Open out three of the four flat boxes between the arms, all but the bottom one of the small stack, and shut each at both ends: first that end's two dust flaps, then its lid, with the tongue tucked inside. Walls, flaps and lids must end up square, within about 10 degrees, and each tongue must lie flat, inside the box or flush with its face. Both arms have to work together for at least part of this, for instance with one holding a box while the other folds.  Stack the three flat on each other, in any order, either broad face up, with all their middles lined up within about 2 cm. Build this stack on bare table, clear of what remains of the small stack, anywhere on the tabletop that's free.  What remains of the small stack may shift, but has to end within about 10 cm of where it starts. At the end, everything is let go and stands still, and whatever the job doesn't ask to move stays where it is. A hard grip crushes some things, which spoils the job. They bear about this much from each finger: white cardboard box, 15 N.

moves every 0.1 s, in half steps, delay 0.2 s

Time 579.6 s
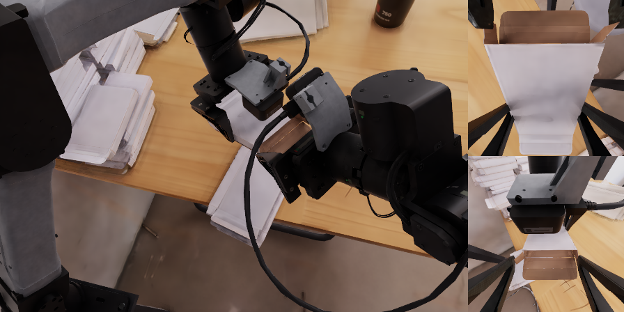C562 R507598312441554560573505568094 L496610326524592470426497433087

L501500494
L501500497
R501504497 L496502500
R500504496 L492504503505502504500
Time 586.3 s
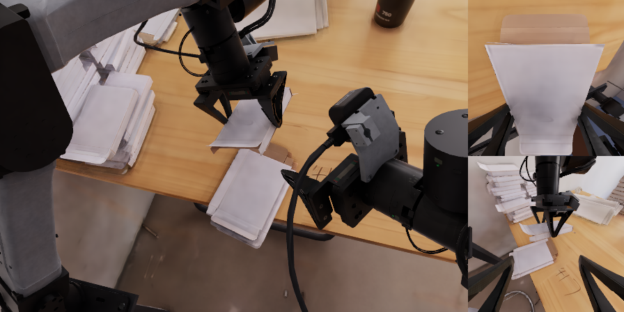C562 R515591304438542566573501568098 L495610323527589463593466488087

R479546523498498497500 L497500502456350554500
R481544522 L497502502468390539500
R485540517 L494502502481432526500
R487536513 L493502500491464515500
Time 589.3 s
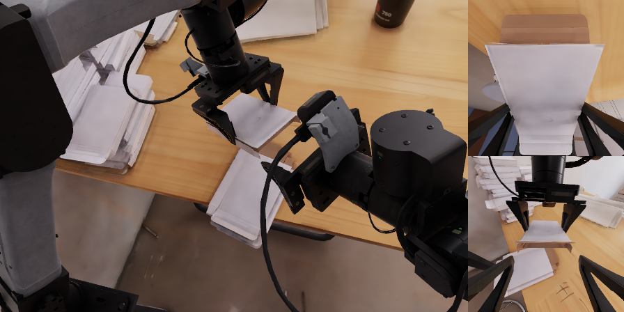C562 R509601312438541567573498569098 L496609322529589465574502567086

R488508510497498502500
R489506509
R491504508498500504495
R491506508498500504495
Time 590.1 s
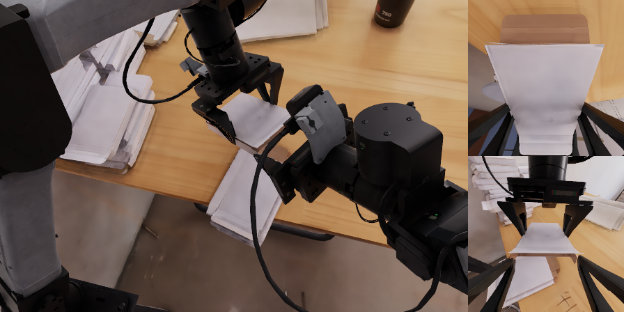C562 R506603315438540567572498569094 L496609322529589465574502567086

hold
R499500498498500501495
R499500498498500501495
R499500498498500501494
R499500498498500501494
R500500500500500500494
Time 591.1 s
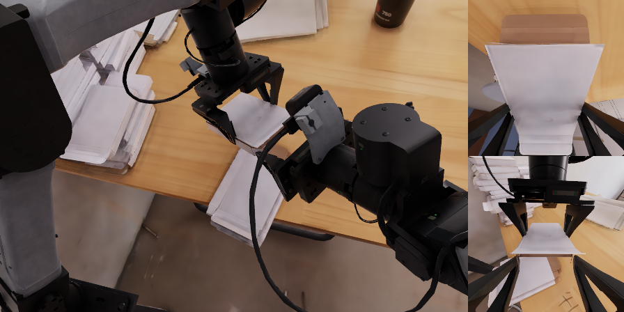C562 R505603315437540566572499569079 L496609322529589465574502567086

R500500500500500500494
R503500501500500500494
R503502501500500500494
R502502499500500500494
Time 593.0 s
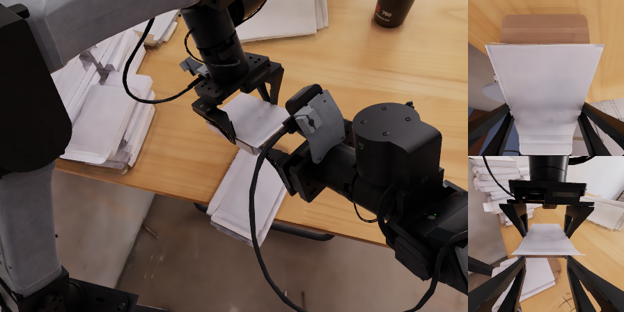C562 R505603315437540567572499569062 L496609322529589465574502567086

R492502510
R490500511
R489496512
R489492512
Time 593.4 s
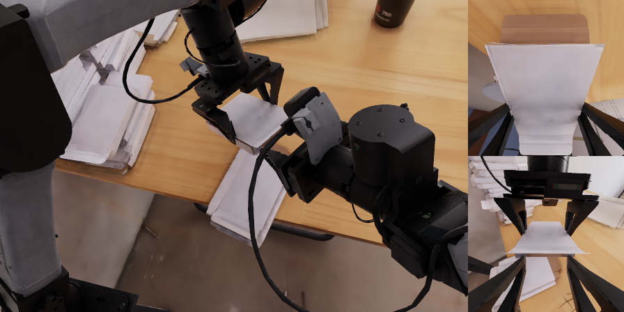C562 R505605316437541566572500569062 L496609322529589465574502567086

R490490511
R492488510 L503498498
R492488510 L505496497
R501484502 L503496498
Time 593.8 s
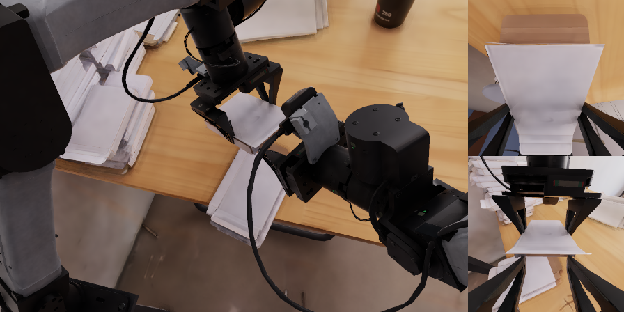C562 R504605316437541566572500569062 L495610322528590466574502567086

R507480493 L505498497
R524468475503500501495 L505498497
R540458458503500501495 L505498497
R549442447500502500494
R551440446497504499494 L497502502
R543446459497504499494 L495502503
R540468484500502500494 L495502503517542489500
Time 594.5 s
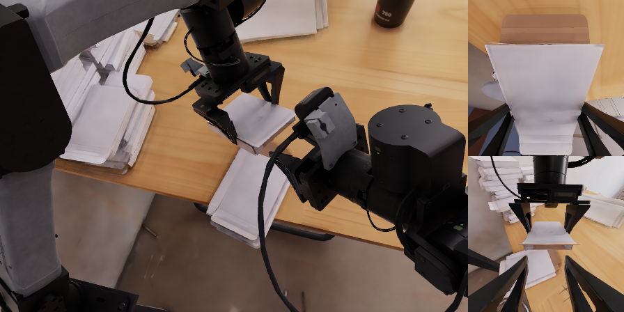C562 R509599310437543565572501569054 L496609321531588464574501567086

R542488507499502498494 L495502503529582475500
R552500526499500498494 L495502503540616463500
R556498536503496498494 L496502505545632455500
R551504543503494498494 L496502505548640453500
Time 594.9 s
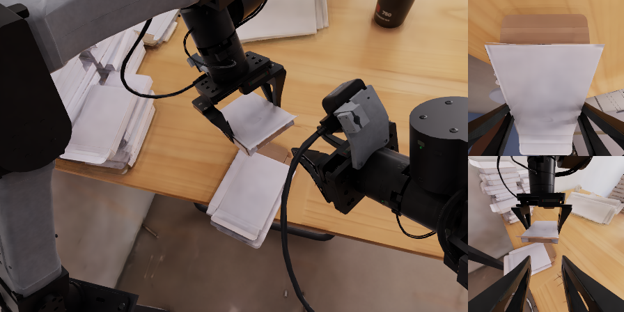C562 R516594309439544566574502567046 L496609321530588463586491551086

R543510549505490497494 L495502503550644452500
R529516553505490497494 L495502503549646450500
R518518550507490496494 L495502503547640454500
R507510533505490497494 L497502502537608465500
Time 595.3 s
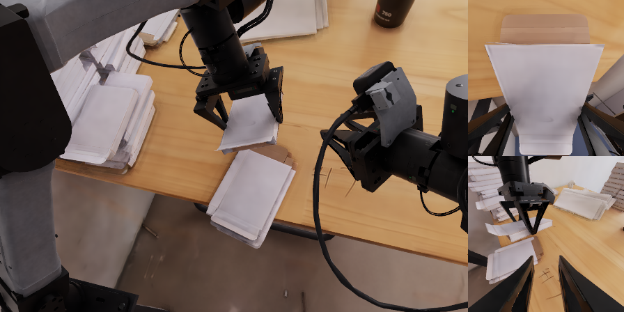C562 R526599318441546566575502566036 L495610322528588463589462476087

R499508529506492498494 L497502502524570478500
R493502530507494500500 L497502502514538489500
R493508530506496498500 L497502502508520495500
R494508525 L497502502506512498500
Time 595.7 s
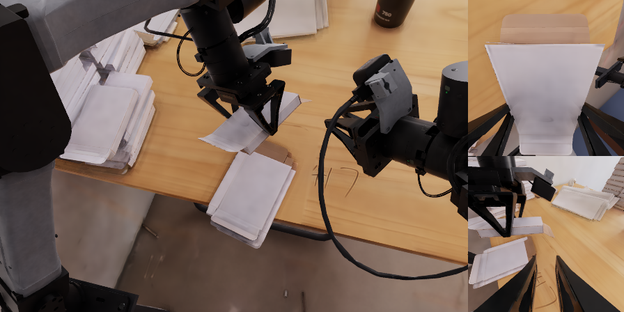C562 R526602323439546565574502568029 L495610323526589463566456439087

R497502521 L497502502504508500500
R494498520 L497502502503504501500
R493498519
R492498517
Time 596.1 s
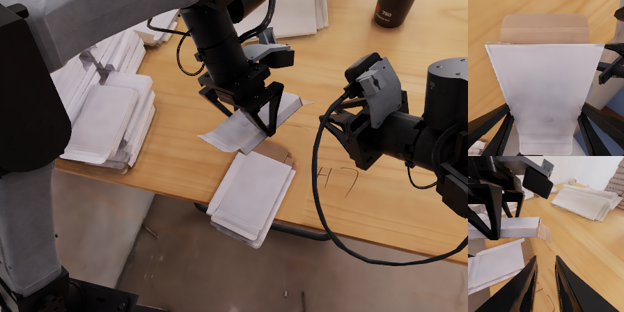C562 R525605326439546565573502568028 L495610324526589463561456435087

R492498517502498496500
R494496516
R496494512
R498498504
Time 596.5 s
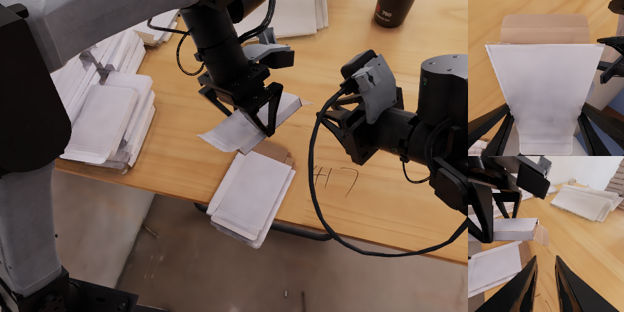C562 R525606329439545565573501568028 L494610324525590464561456434087

R497498502
R497496502
R498498501
R499498503
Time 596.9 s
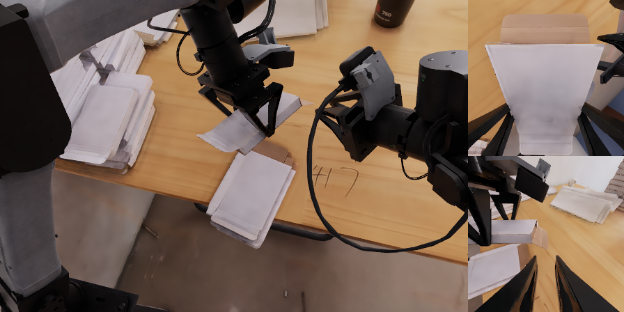C562 R524606330439545565573501568028 L494610324525590464561456434087

hold
hold
hold
hold
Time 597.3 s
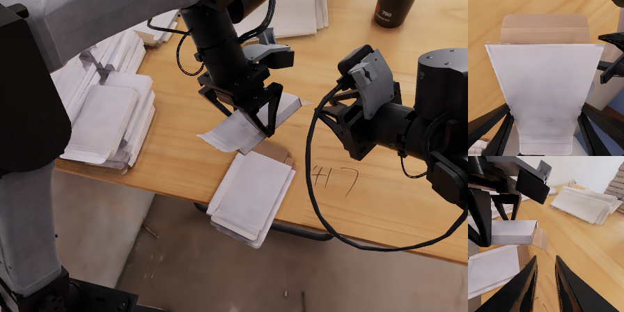C562 R524605330439545565573499569028 L494610324525590464561456434087

hold
R499500498477518527500
R499502498453536553500
R500502500433550573500
R502502499423558584500
R502500499419562592500
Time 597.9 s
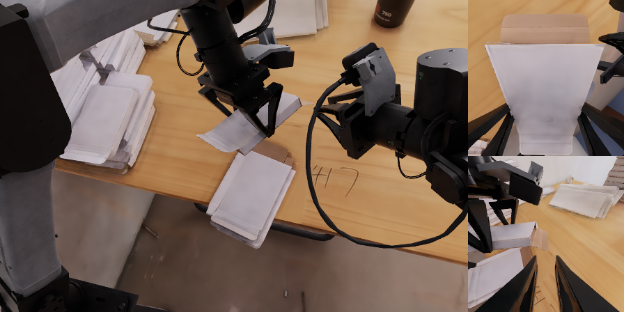C562 R524605330439545565578516561028 L494610324525590464561456434086

R502500499415564594500
R502502499413566595500
R502500499413566595500
R502500499415566597500
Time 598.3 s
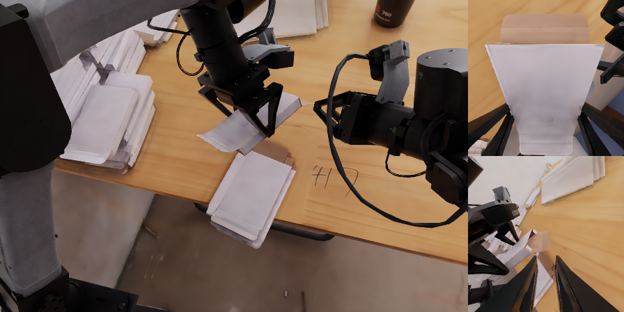C562 R524606330440545566573564523028 L494610324525590464561456434086

R502500499415566597500
R497510502438544575500
R490518506464524551500
R486526509480512529500
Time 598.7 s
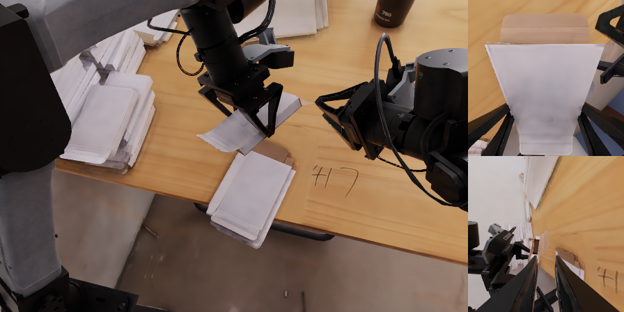C562 R524606330441545567537589473028 L494610324525590464561456434086

R486528504486504516500
R483522506491502508500
R481514512495500508500
R482504516
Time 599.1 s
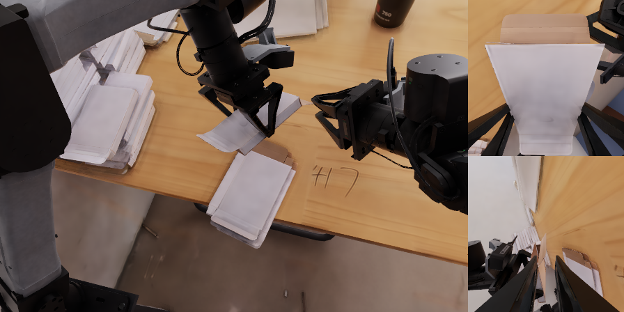C562 R522610332440543567521590461028 L494610324525590464561456434086

R485502517
R490498511
R495496508
R500494504501502502480
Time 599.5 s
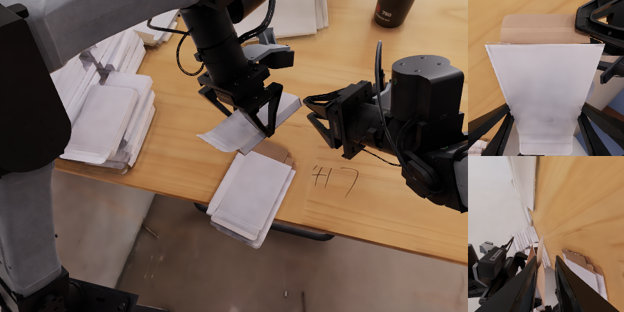C562 R519612334439543566520589460028 L494610324525590464561456434086

R499494503501502502480
R501496502501502502492
hold
hold
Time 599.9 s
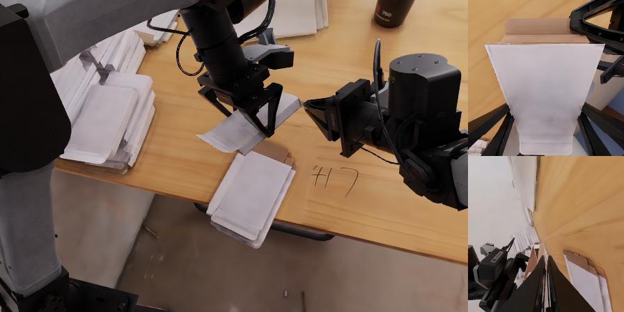C562 R519612335439543567520590460007 L494610324525590464561456434087

hold
R501498502511494491500
R501498502520486480500
R502498503530480469500
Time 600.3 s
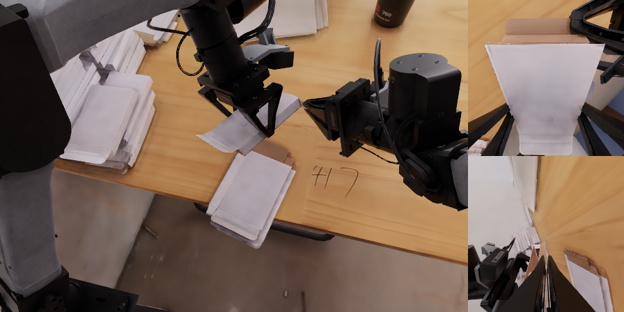C562 R519612335439542567520590461007 L494610324525590464561456434087

R503498505533476462500
R503496505536474460500
R504494507538474459500
R503496505540472458500
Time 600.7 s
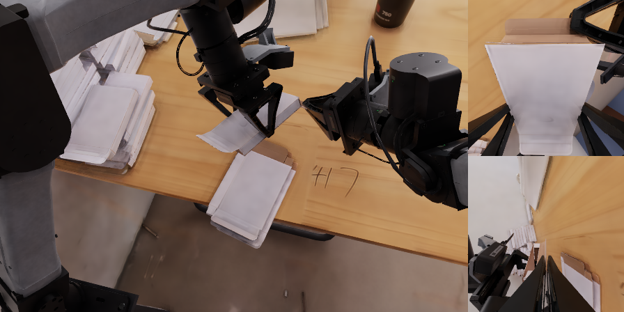C562 R519611335439542567533591474007 L494610324525590464561456434087

R503494505539472457500
R502494503539472457500
R502494503539472457500
R502494503540474458500
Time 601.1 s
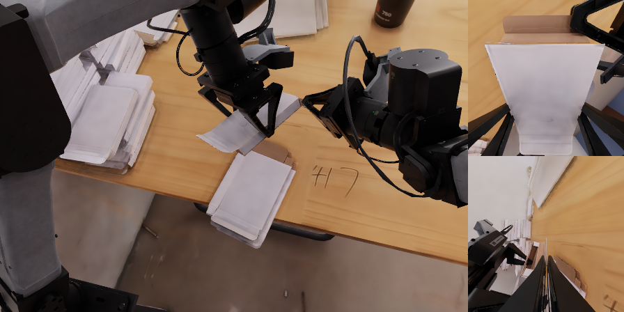C562 R519610336438542567554584498007 L494610324525590464561456434086

R502492503540472458500
R501492502540474458500
R501490502539472457500
R500492500539474457500
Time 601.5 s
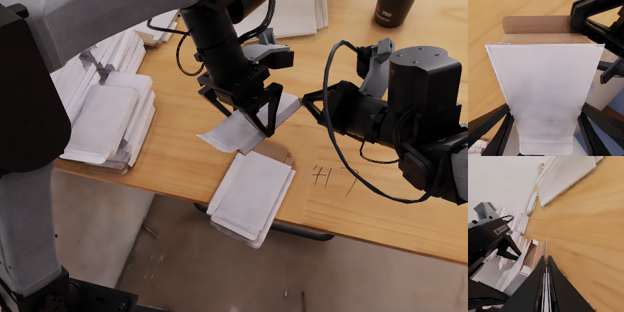C562 R519609337438541567566573517007 L494610324525590464561456434086

R500492500539474457500
R501492497539474457500
R500492496539474457500
R500492496539474457500
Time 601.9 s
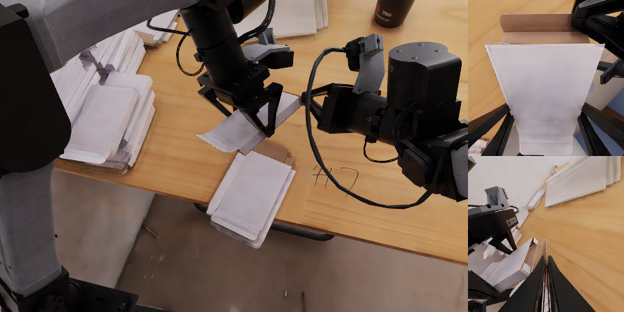C562 R518608337437541566576552540007 L494610324525590464562457434086

R498492494539474457500
R498492494539474457500
R500492493538474455500
R499492491538474455500
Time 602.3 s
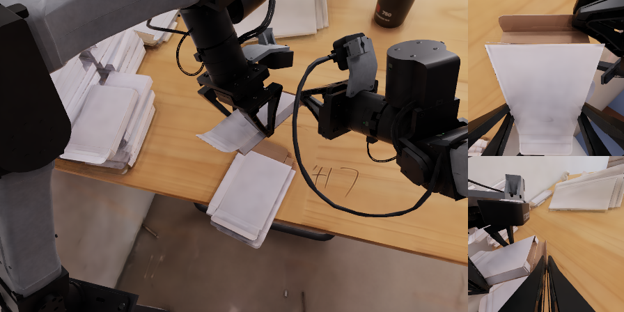C562 R517607337436541566577532555007 L494611324524590464562457434087

R499492491538474455500
R499492491539474457500
R499492491539474457500
R498490494529482467500
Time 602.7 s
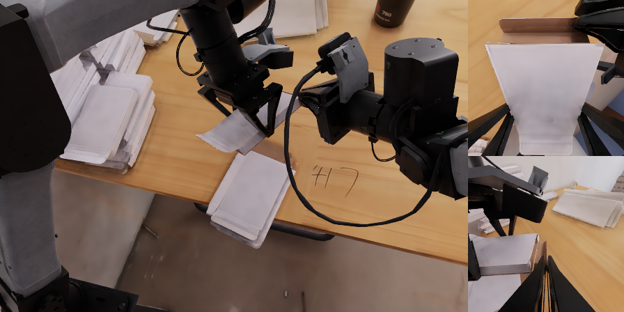C562 R516606337436542564573507568007 L494610324525590464562457434087

R501490494519488478500
R502486496513494487500 L497502502
R503486498509498492500 L497502502
R503486498507498496500 L497502502
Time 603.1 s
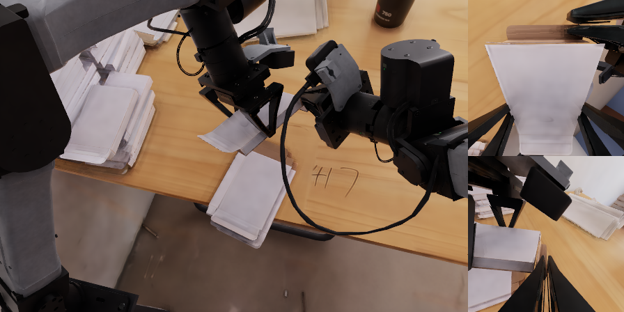C562 R516607336436543564566488574007 L495610323526589463561455434086

R502486496505498497500 L497502502
R502486496 L497502502
R503488498 L497502502
R502490499
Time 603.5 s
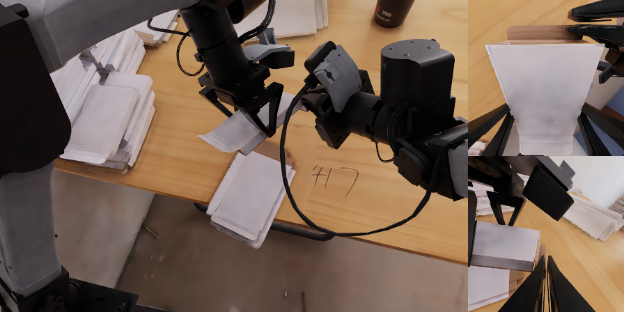C562 R516606336437544564565485574007 L495610323526589463561455434086

hold
hold
hold
hold
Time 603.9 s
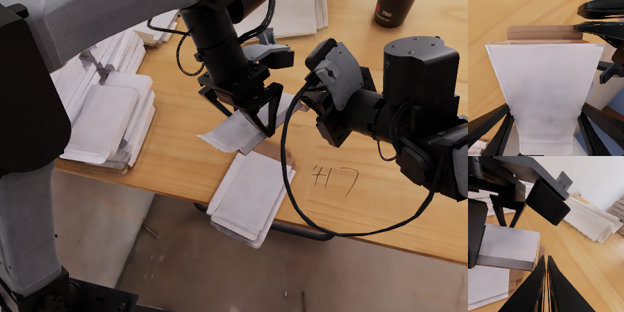C562 R516605336437543565565484574007 L494610324525590464561456434086

hold
R508500502489508512500
R516500506479516523500
R520504509471520533500
R525510513464522537500
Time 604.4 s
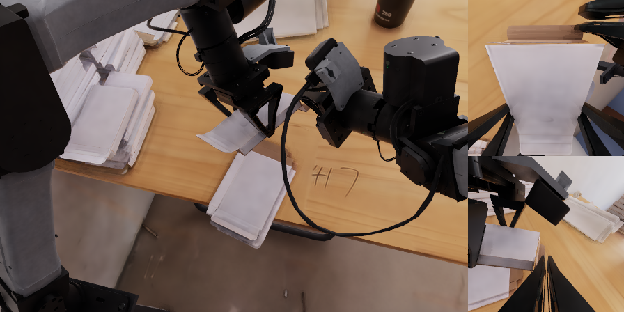C562 R516605336437543565567487573007 L494610324525590464561456434086

R525518510464524540500
R521526508462524541500
R515536502460522542500
R515550498456522542500
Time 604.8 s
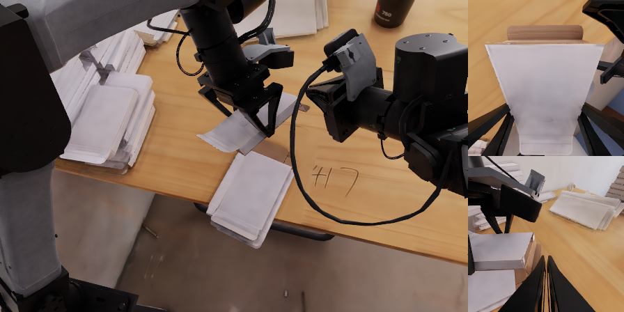C562 R520604338438542566575506566007 L494610324525590464561456434086

R512562490453522542500
R508570483453520537500
R505564485460516530500
R502556485463516528500
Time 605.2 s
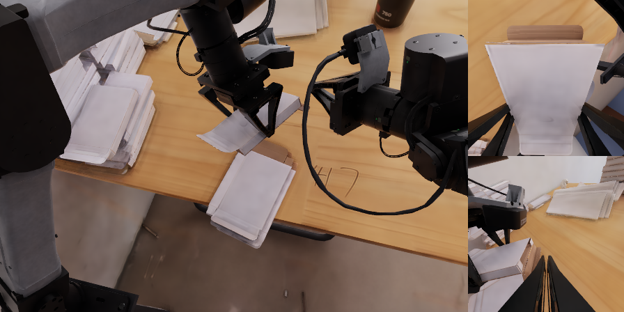C562 R521605339437539568578530555007 L494610324525590464561456434086

R501554483463516531500
R500554481465514527500
R497552481462516529500
R494550480458518531500
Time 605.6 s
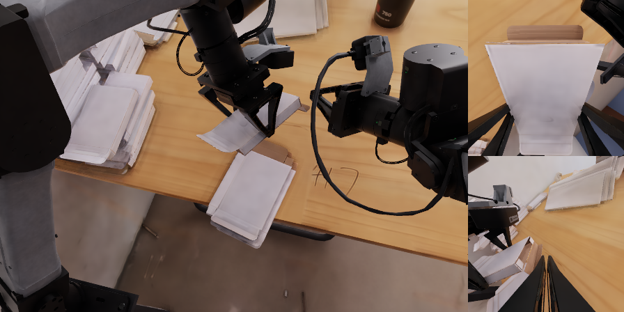C562 R522607337437539568577547544007 L494610324525590464561456434086

R498546485466514524500
R498542489475510516500
R496540490484506508500
R498540489486502504500
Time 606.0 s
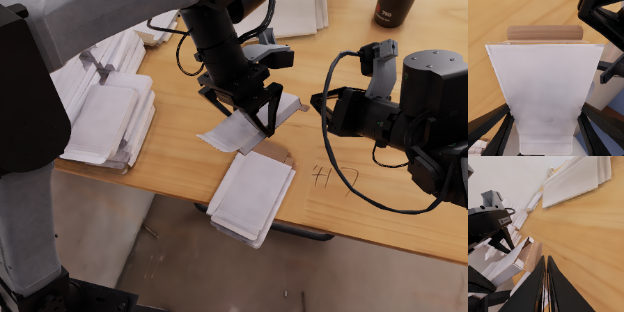C562 R522609336438539568572562530007 L494610324525590464561456434086

R498542489488502503500
R498542489488500500500
R499536491490500499500
R498522494
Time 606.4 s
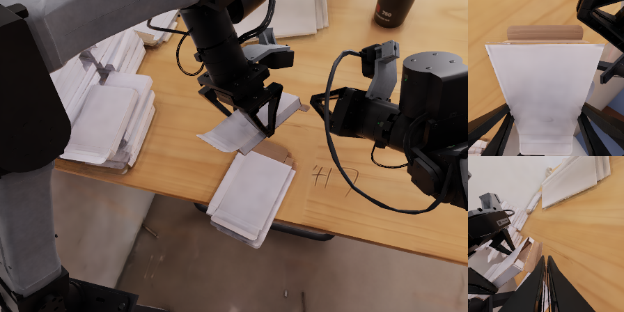C562 R522611336438540567571565527007 L494610324525590464561456434086

R498508497
R499504498
hold
hold
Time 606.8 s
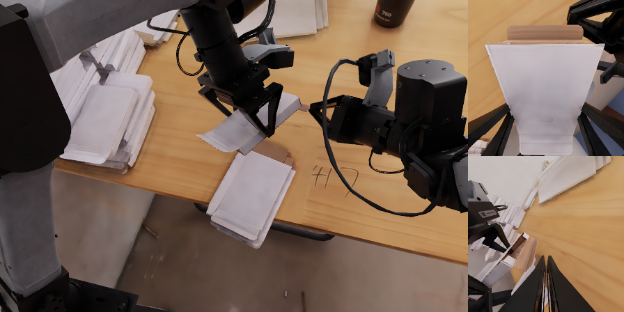C562 R522614335438542566571565526007 L494610324525590464561456434086

R494496499
R489490498
R490486499506498494500
R495482503511494491500
R498476508518492487500
R496472509522490482500
R498468511525488479500
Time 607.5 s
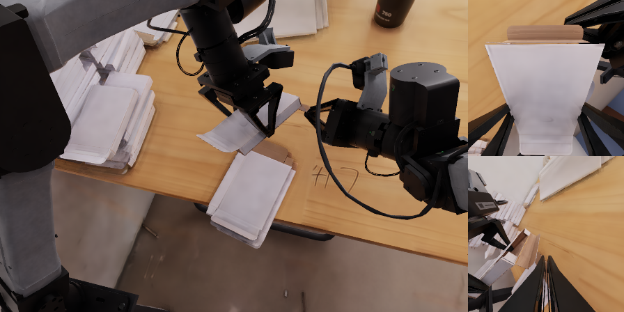C562 R520615334437543565572564527007 L494610324525590464561456434086

R494462513528488480500
R496458517525490487500
R496458517521494492500
R496456517517496497500
